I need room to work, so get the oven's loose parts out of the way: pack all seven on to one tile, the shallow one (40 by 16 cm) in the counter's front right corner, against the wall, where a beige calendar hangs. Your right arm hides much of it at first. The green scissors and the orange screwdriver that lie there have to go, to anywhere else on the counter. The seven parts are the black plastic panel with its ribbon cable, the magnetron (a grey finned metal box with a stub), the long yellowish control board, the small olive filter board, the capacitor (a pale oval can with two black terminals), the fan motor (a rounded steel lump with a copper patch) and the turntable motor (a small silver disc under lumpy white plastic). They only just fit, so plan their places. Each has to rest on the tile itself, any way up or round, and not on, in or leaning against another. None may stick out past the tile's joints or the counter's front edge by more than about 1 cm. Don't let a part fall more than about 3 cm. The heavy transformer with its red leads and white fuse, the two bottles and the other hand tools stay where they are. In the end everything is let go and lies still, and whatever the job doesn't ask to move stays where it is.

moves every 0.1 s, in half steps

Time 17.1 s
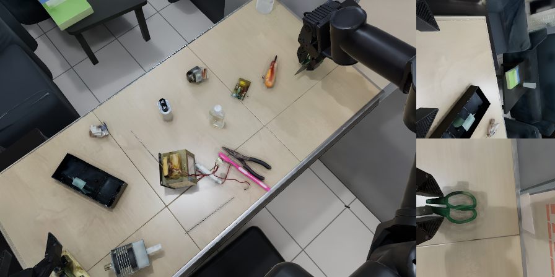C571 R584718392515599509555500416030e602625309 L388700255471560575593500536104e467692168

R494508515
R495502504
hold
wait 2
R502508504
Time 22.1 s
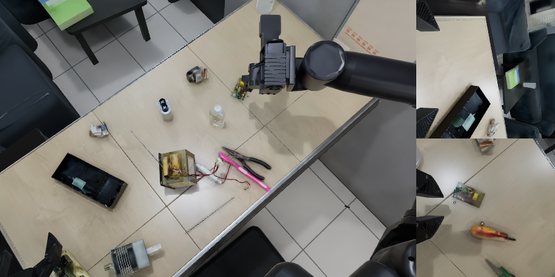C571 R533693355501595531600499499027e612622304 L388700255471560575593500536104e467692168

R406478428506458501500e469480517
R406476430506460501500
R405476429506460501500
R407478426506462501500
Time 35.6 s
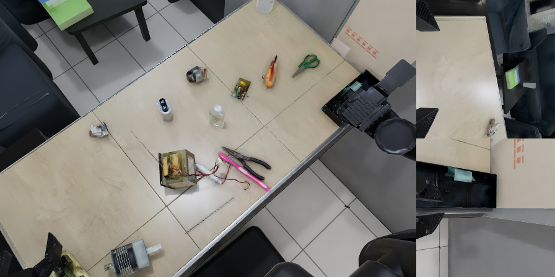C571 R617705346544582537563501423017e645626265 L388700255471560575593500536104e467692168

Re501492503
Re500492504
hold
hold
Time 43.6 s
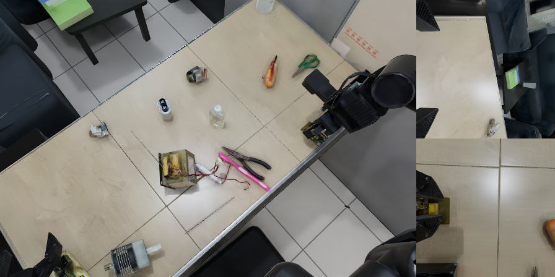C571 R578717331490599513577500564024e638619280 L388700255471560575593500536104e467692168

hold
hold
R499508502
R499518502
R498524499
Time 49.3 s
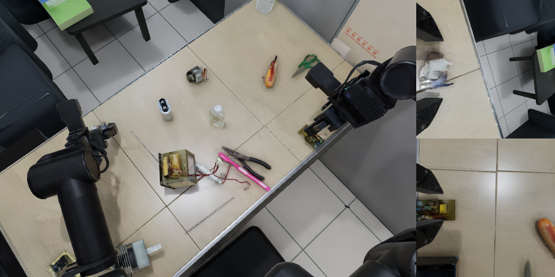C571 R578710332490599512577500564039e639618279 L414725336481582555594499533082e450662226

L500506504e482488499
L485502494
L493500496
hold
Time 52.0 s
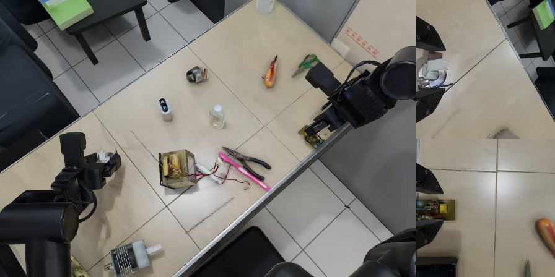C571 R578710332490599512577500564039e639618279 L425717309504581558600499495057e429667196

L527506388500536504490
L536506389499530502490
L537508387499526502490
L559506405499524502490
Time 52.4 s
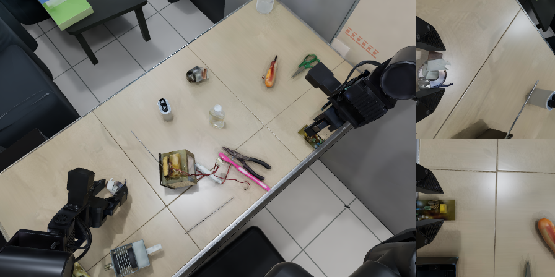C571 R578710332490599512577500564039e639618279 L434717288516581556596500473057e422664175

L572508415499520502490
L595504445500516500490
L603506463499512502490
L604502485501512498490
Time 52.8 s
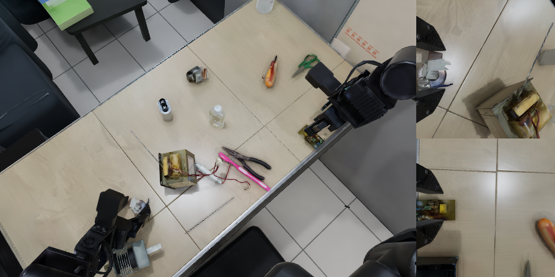C571 R578710332490599512577500564039e639618279 L452719277520582553593501463057e424665168

L595500493502510497490
L567500498
L552498498
L525498501e498498508
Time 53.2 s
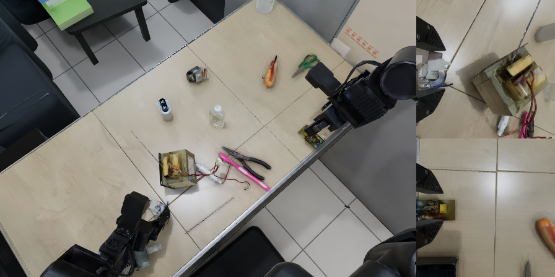C571 R578710332490599512577500564039e639618279 L465719276523582553592500460057e428670170

L512496503e490490506
L492496502
L496496502
L498496503
L498496503
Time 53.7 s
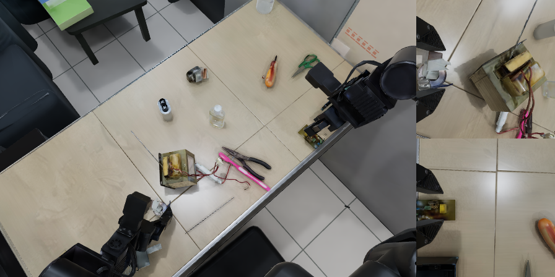C571 R578710332490599512577500564039e639618279 L465719276523582553592500460057e426669170

hold
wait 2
L500510500
L500520500500502500490
L501530494
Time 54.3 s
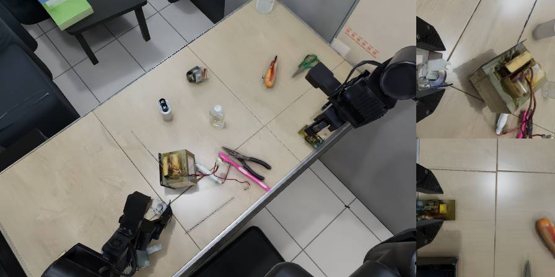C571 R578710332490599512577500564039e639618279 L465721277523581554591500460057e426669169

L500532496
L500524496e491490495
L501518494e490490497
L495510497
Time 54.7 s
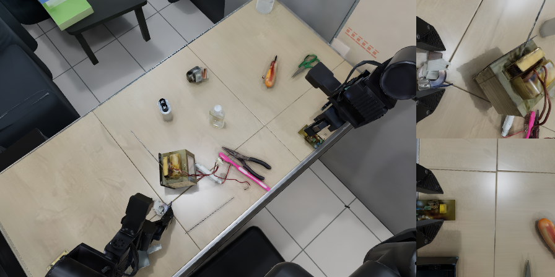C571 R578710332490599512577500564039e639618279 L465725276524581553591500459057e425667168

L498504499
hold
L499504497
hold
L499504497
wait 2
L498502499499500502516
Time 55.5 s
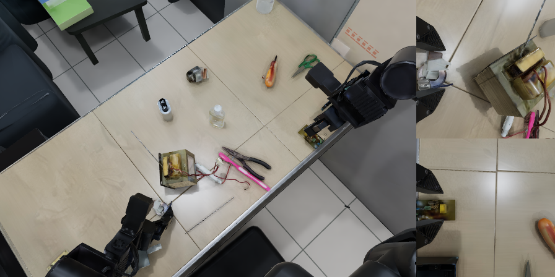C571 R578710332490599512577500564039e639618279 L465725276524581553591500459057e425667168

L498500499499500502516
L499494497498500499513
L502482504501500498505
L501462505
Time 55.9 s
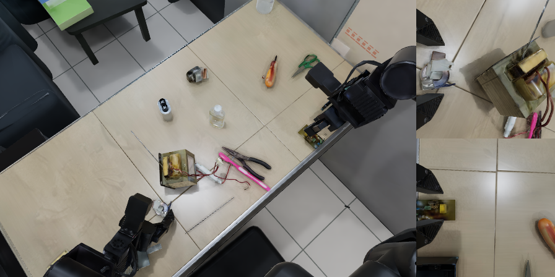C571 R578710332490599512577500564039e639618279 L465724275523582552591500460071e425667169

L501448505
L499440509e484482519
L499440509e482478522
L493462508
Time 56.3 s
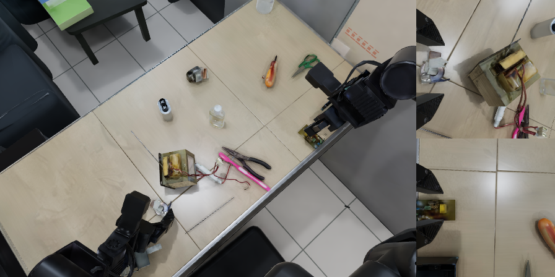C571 R578710332490599512577500564039e639618279 L465714275524582552591499460071e423665172

L495480509
L501494503
L502494504
L502494504
L502494504
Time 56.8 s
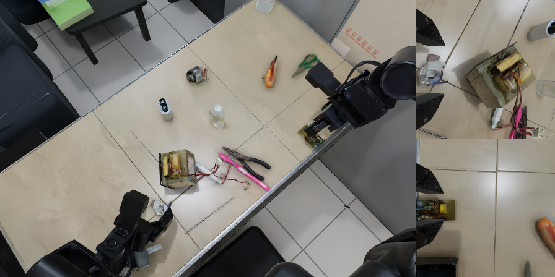C571 R578710332490599512577500564039e639618279 L465713276523582553591500460071e422664172

L501496503
hold
hold
hold
L492492490500498500471
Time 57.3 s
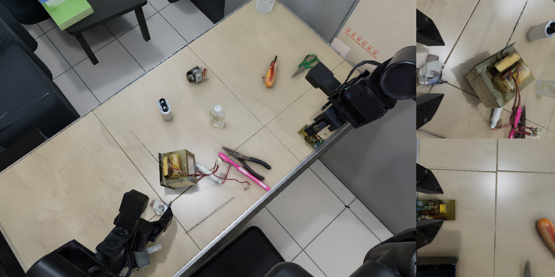C571 R578710332490599512577500564039e639618279 L465712276524581553591500460068e422664172

L481484482499496502471
L461480468495488504478
L452474460493480503493e479468473
L452472460492478502500e472456469
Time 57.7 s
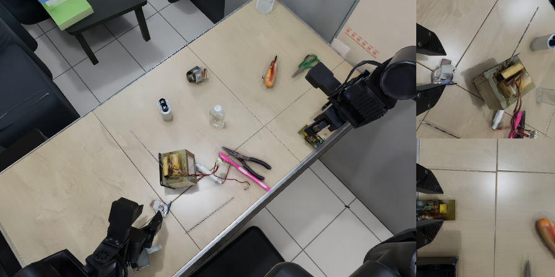C571 R578710332490599512577500564039e639618279 L460707269519583552595499468043e420661168

L440476460491478507500
L439468457492476505500
L436464451491472504500
L424460443488466505500e471414443
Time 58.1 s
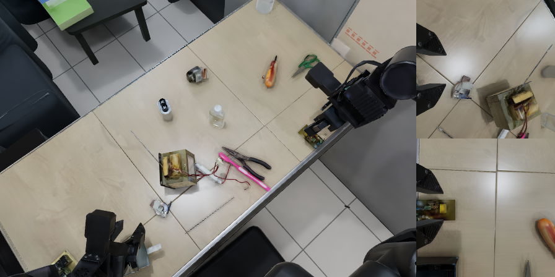C571 R578710332490599512577500564039e639618279 L449700259508587549599498486043e416650160

L418456438488464505500e474402434
L414454430487464506500
L418454430486464503500
L417452432487464502500
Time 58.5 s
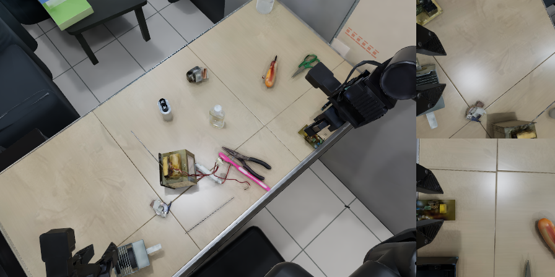C571 R578710332490599512577500564039e639618279 L435690246497591541599498511043e413632148

L415452431487464502500
L414454430487464502500
L415456431486464501500
L416480434487462499500
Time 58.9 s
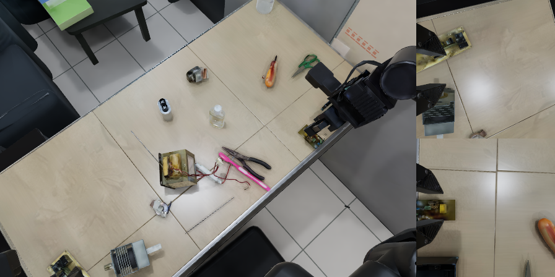C571 R578710332490599512577500564039e639618279 L420682232490595531593499536043e416617138

L418502438489464498500
L443546455488466497500
L464578479489468496500
L491594492487472490500
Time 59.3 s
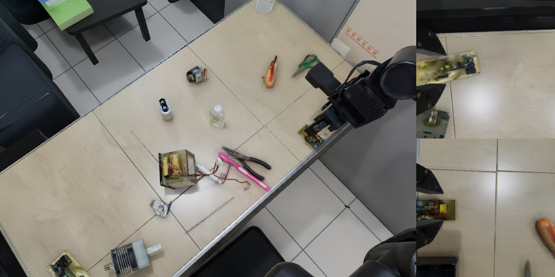C571 R578710332490599512577500564039e639618279 L408691226485597521582500557043e418613135

L497594498489472491500
L503584502492476490500
L501574498492480493500
L498554499494484494500
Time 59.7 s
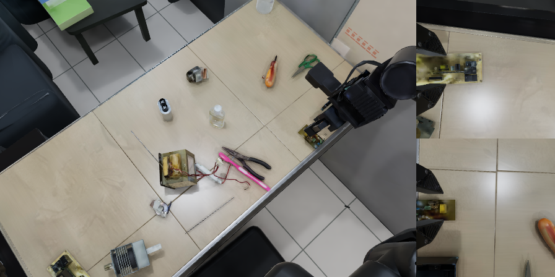C571 R578710332490599512577500564039e639618279 L408706227487598514572500570043e415623139

L502538497496490495500
L499520497497494498500
L500510496
L501504498
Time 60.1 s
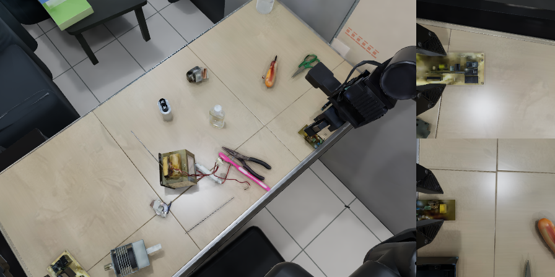C571 R578710332490599512577500564039e639618279 L408709227488598512569500572043e415626140

hold
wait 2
L498514496
L499524497
L501538498
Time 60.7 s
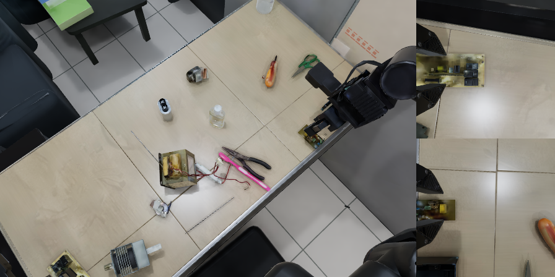C571 R578710332490599512577500564039e639618279 L407712227487598512569500573043e415627140

L500546500
L502544501
L501536503
L501526503
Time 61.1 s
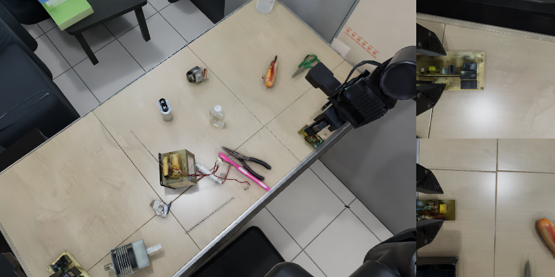C571 R578710332490599512577500564039e639618279 L407720227487599511569500573043e415631141

L502518501
L502508501
hold
hold
hold
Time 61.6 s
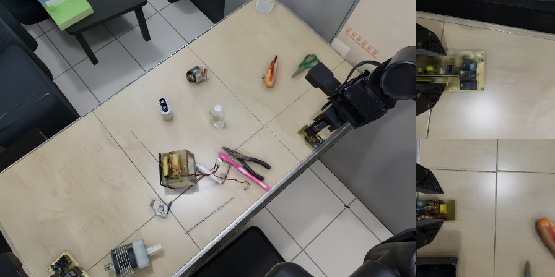C571 R578710332490599512577500564039e639618279 L407722227487599511569500573043e415632142

L502502501502500501460
L502500501502500501460
L502500497500502500469
L498500499500500500484
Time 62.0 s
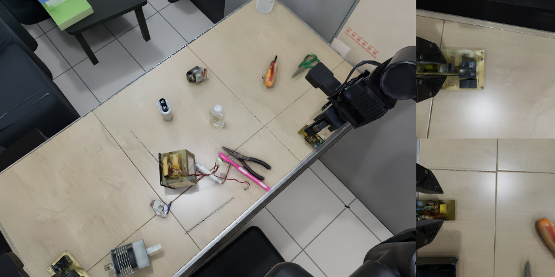C571 R578710332490599512577500564039e639618279 L407722227488598512569500572017e415631142

L498500499500500500484
L497500501500500500484
hold
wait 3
L498486503
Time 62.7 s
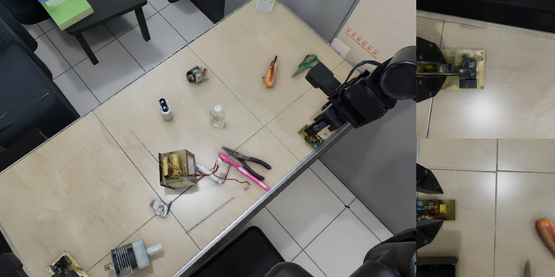C571 R578710332490599512577500564039e639618279 L407722227488599512569500572017e415632142

L496474507
L479464536502500504490
L463462559506498506490
L452470593513496510490
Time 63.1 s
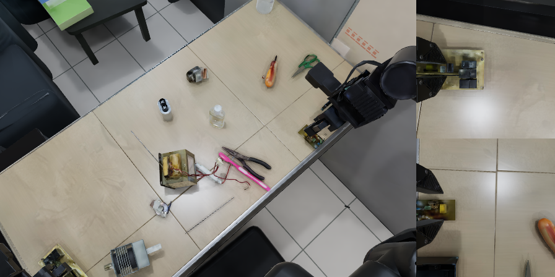C571 R578710332490599512577500564039e639618279 L401716234484598513568501573017e414636147

L439480606515496514490
L448488616514496511490
L451490618513494510490
L478492624510496506490
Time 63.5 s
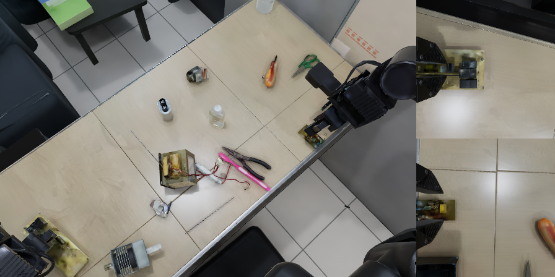C571 R578710332490599512577500564039e639618279 L390715255475595519565502576017e414647163

L500492626508496502490
L538494620506498501490
L564494612503498499490
L589498597499498495490
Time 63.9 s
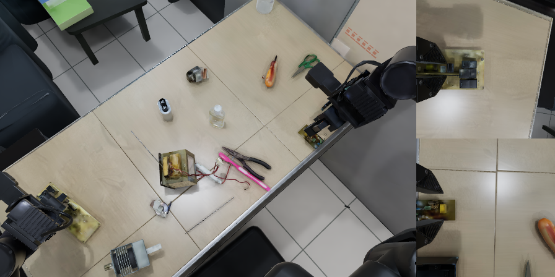C571 R578710332490599512577500564039e639618279 L397715277474595519562501578017e417654183

L597498588498496492490e520506584
L604500583495496488490e520496584
L597496576492498490490
L585494572494498490490
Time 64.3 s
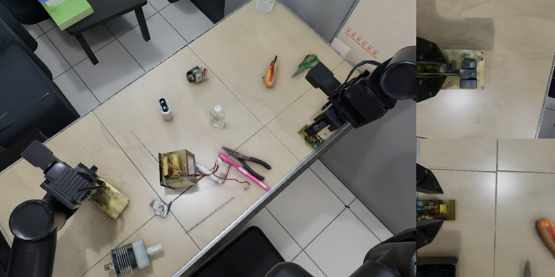C571 R578710332490599513577500564039e639618279 L417716292481597514560500580017e422655200

L577496562494498490490
L553496543495498492490e512472554
L534492532498500496490
L513492517
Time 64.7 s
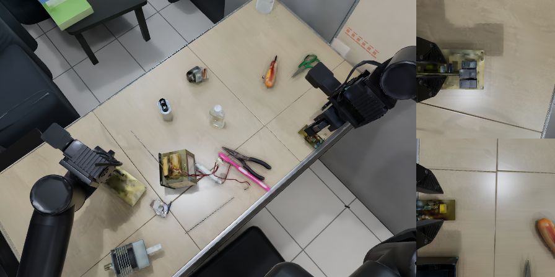C571 R578710332490599513577500564039e639618279 L427716300486598511559500581017e425652209

L507496509
hold
hold
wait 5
L500508500
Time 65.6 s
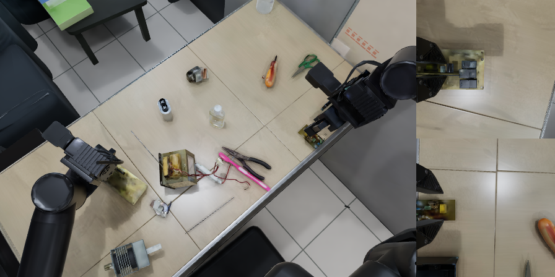C571 R578710332490599513577500564039e639618279 L427716300486598511559500581018e426652210

L500518500
L500526500
L501530498e492484502
L501524498e489476503
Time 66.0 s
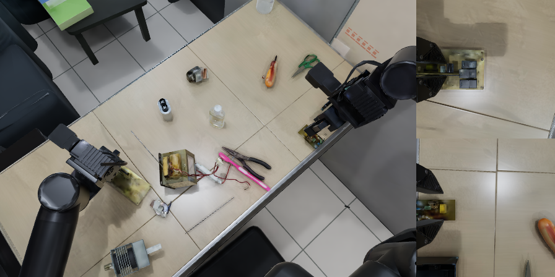C571 R578710332490599513577500564039e639618279 L429721301487599511559499581018e425652211

L488510497
L491502499
L496502500
L496502500
L497502498
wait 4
L498500499500500500516
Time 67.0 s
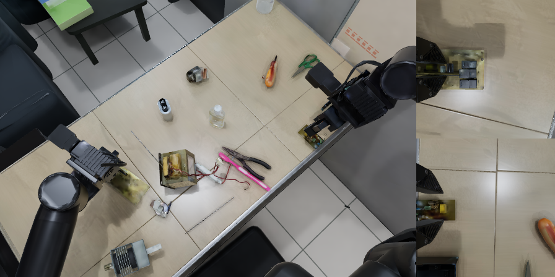C571 R578710332490599513577500564039e639618279 L428722301486598511559500581018e425650211

L498498499500500500516
L500492500500500500514
L500486500500500500506e489474503
L500466500e482462503
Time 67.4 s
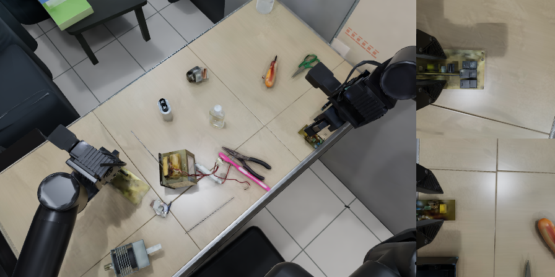C571 R578710332490599513577500564039e639618279 L428720300487599511559499581032e423648210

L492448502
L495442504
L499444502
L498464503e489468503
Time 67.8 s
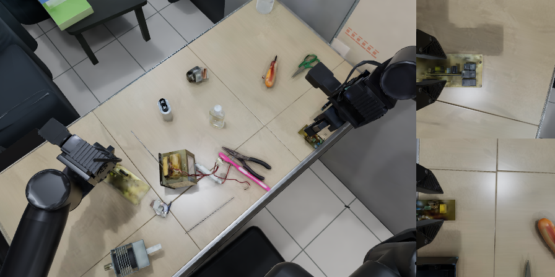C571 R578710332490599513577500564039e639618279 L428711300486598511559499581032e421643210

L498484503e493476503
L495494501
hold
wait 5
R500488500 L494496487
